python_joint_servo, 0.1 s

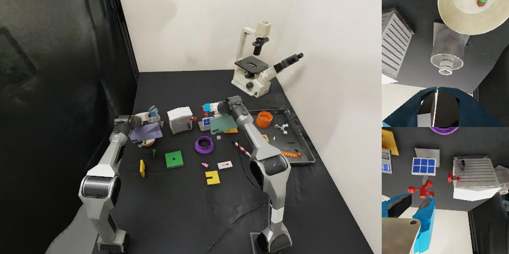R joints 19 115 -115 -1 52 -39, 606 -96 192, 68 17 -71, -23 97 2, 32. L joints -2 107 -94 -7 41 -49, 562 234 151, 71 -7 -70, -4 99 -13, 48. Camera -112 -6 858, 66 1 -75, 1 -100 -1
right.servo_j([0.336, 2.012, -2.001, -0.010, 0.913, -0.686])
right.gripper.move(0.032)
left.servo_j([-0.034, 1.869, -1.632, -0.130, 0.709, -0.852])
left.gripper.move(0.048)

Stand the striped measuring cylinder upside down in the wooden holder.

right.gripper.move(0.033)
left.servo_j([-0.054, 1.945, -1.707, -0.078, 0.698, -0.795])
left.gripper.move(0.049)
